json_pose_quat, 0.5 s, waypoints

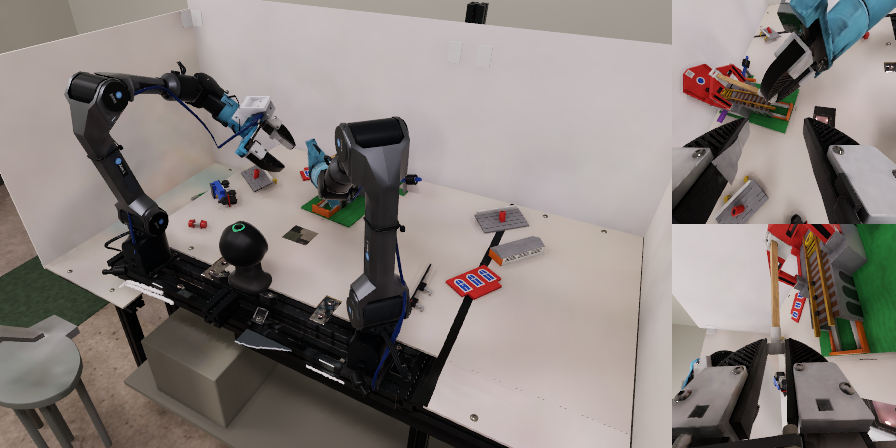R 344 48 284, 72 62 -31, -3 -42 -91, 22. L 307 118 317, 33 -67 -66, -94 -22 -25, 69. Camera -543 -509 840, 71 40 -57, 49 -87 0
{"right": {"position": [0.344, 0.048, 0.284], "rotation": [0.491, -0.779, 0.221, -0.321], "gripper": 0.022}, "left": {"position": [0.307, 0.118, 0.317], "rotation": [0.154, 0.681, -0.605, 0.383], "gripper": 0.069}}

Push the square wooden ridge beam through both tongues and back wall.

{"right": {"position": [0.345, 0.038, 0.291], "rotation": [0.496, -0.767, 0.239, -0.329], "gripper": 0.000}}
